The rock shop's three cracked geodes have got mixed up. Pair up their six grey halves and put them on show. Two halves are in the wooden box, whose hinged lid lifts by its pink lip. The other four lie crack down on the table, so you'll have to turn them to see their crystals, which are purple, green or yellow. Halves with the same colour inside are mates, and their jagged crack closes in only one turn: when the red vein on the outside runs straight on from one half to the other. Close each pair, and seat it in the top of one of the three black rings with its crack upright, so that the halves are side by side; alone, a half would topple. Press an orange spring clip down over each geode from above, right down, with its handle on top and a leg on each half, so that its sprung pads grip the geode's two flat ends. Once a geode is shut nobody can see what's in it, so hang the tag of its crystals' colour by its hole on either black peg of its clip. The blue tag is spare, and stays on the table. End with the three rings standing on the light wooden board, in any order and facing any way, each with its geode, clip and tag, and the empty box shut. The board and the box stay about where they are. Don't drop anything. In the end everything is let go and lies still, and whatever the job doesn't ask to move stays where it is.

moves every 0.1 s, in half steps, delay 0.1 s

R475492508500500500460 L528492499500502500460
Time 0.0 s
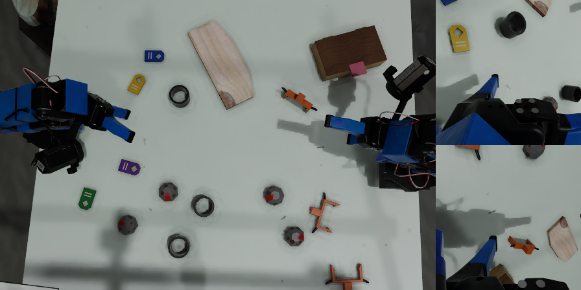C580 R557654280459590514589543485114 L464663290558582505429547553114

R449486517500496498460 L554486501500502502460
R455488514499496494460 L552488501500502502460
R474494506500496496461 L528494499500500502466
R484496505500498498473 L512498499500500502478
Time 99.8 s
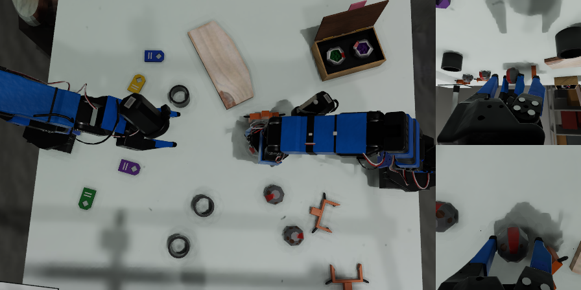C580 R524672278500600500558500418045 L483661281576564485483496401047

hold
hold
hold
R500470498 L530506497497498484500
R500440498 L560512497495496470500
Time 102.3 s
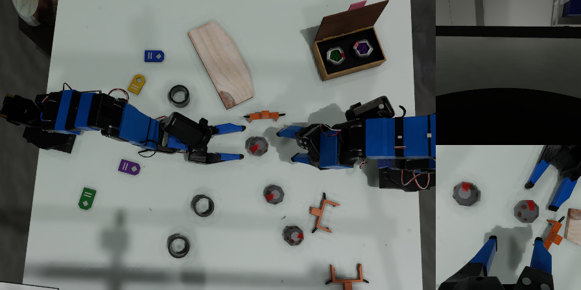C580 R537662276464593503554524419045 L515671277598512482483496402047

R502500500
R502502500
hold
hold
hold
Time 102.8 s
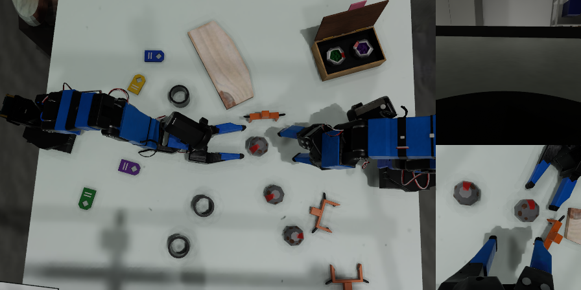C580 R537662276463593503554524419045 L515671277598512483483496402047

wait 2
L512506501
L524510500
L516506501
L514502499
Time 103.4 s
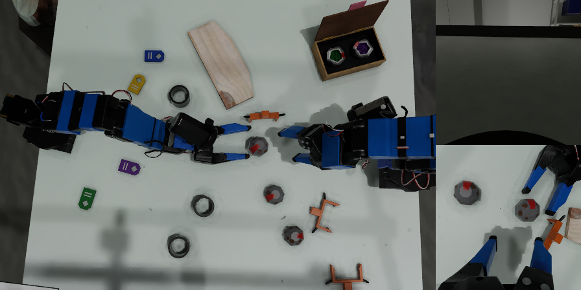C580 R537662276463593503554524419045 L518672277598511483483496401047

L516506499
L516504499
L508504499
L508502499
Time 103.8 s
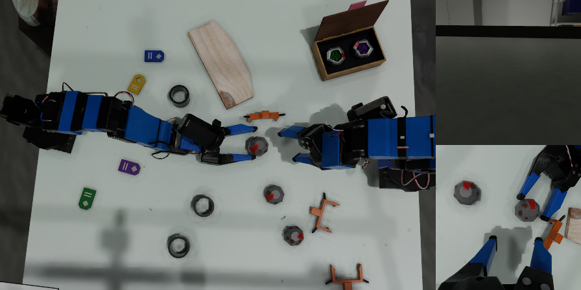C580 R537662276463593503554524419045 L521673277598511483483496401047

L512506499
L514504499
L514504499
L508502499
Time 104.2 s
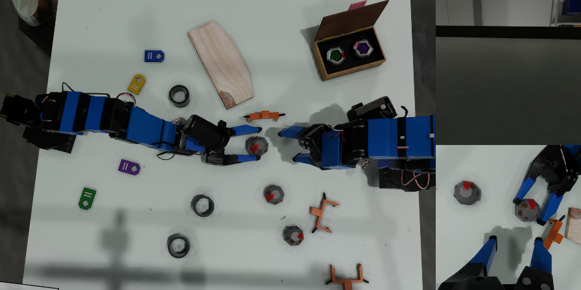C580 R537662276463593503554524419045 L523673276598511483484496401047

hold
hold
hold
L500500502500500502495
L500498504500498502495
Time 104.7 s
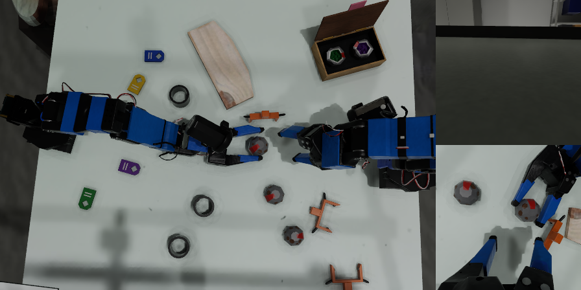C580 R537662276463593503554524419045 L524673276598511483484496401046

L498498504500498502495
L498500502500500502495
L498500500500500502495
L500500500500500500495
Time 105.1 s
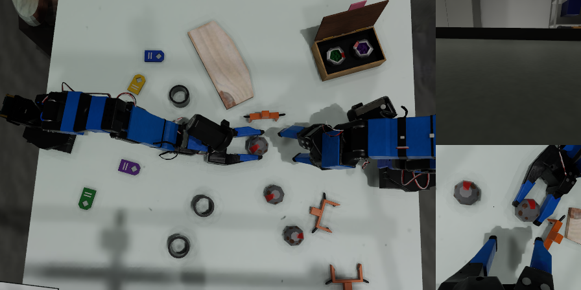C580 R537662276463593503554524419045 L524674277598512484484496401040

L500500500500500500495
L500500500500500500495
L500500500500500500495
L500500500500500500495
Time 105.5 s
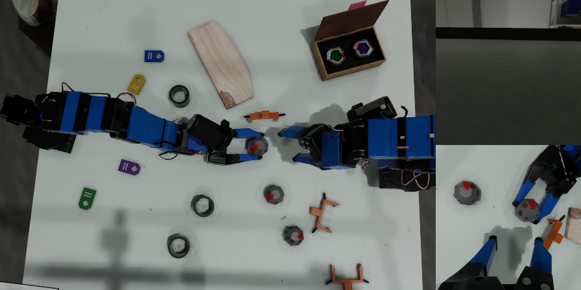C580 R537662276463593503554524419045 L524674277598512484484496401036

R503502530501510492500 L502472500500500498464
R507504560505518486500 L502446500500500498464
R508504564503520486500 L506434499499500494465
R514504563501522484500 L506456499499500492490
